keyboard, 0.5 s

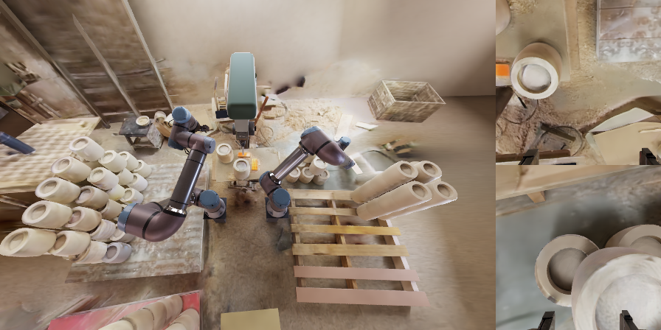R 731 1246 769, 0 100 0, -97 0 25, 60. L -314 784 719, -3 88 48, -100 -2 -2, 88. Camera 1534, 0 86 51, 100 0 0

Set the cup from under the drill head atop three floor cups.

R> s1 x1
